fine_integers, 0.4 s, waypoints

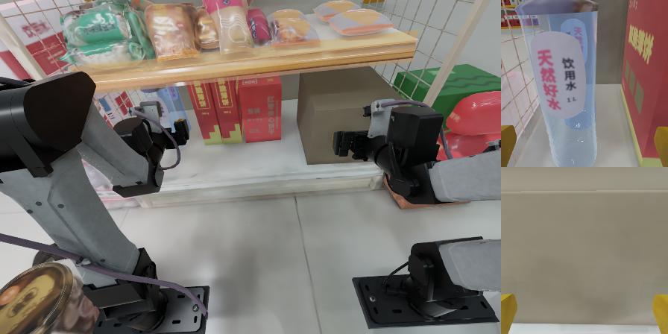R 337 -244 135, 95 -3 -32, -3 -100 -1, 94. L 444 297 159, 100 6 -4, 6 -100 -4, 94. Camera -94 20 481, 71 5 -70, -3 -100 -9
33732,-24354,13454,25404,-504,18276,9400,44393,29708,15863,-22093,-239,-21264,9371

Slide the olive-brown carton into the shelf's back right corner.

34706,-25379,8454,26264,207,17142,9370,44854,30873,16673,-21715,-1117,-21474,9400
